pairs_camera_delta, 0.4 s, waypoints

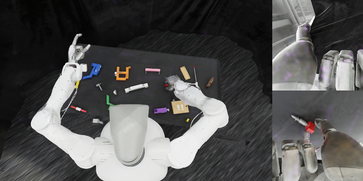R 241 -41 1337, -11 27 96, 4 96 -27, 29, tips -45 -77 198, -43 -112 198, -24 -78 98, -3 -82 92, 18 -87 80. L -307 -298 1042, 79 -61 2, -56 -72 42, 95, tips -58 42 199, -60 154 197, -25 75 101, -5 78 96, 15 80 86. Camera 1288, -1 -30 -96

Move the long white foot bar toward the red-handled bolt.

R: position x=+1 y=-7 z=-24 grip=+2 thumb thumb_x=+0 thumb_y=-1 thumb_z=+0 index index_x=+0 index_y=+1 index_z=+0 | L: position x=+0 y=+0 z=+0
